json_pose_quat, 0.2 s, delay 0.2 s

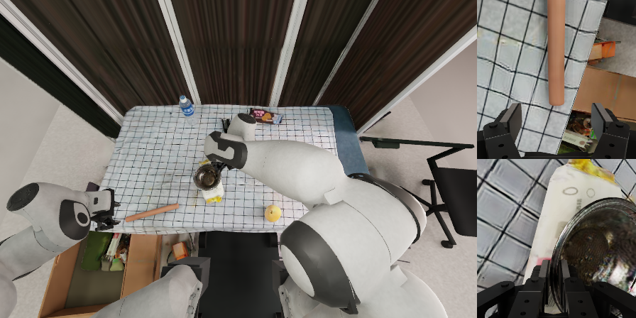R 481 115 97, -25 38 -89, -51 73 45, 9. L 257 510 153, 0 0 -100, -95 -30 0, 60. Camera 192 0 874, 41 3 -91, 4 -100 -2
{"right": {"position": [0.481, 0.115, 0.097], "rotation": [0.066, 0.289, -0.929, -0.224], "gripper": 0.009}, "left": {"position": [0.257, 0.510, 0.153], "rotation": [0.001, 0.807, -0.591, -0.001], "gripper": 0.060}}

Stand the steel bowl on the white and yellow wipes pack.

{"right": {"position": [0.481, 0.111, 0.102], "rotation": [0.070, 0.286, -0.930, -0.219], "gripper": 0.000}, "left": {"rotation": [0.001, 0.807, -0.590, 0.000]}}
